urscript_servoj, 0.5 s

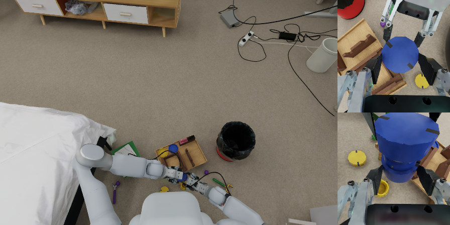R joints -70 37 -9 110 7 -13 -9, 332 -96 181, 50 57 -66, 85 -46 25, 60. L joints -31 -65 101 -108 -52 20 4, 329 -70 241, 4 -52 -85, -96 22 -19, 62. Camera 46 -5 1562, 50 0 -87, -3 -100 -1
servoj([-1.2297, 0.6473, -0.1508, 1.9157, 0.1162, -0.2280, -0.1645]) # right
rq_move(104) # right
servoj([-0.5340, -1.1263, 1.7565, -1.8859, -0.9121, 0.3405, 0.0726]) # left
rq_move(99) # left

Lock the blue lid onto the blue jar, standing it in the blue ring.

rq_move(208) # right
servoj([-0.4976, -1.1507, 1.7615, -1.8449, -0.9007, 0.3256, 0.0618]) # left
rq_move(201) # left
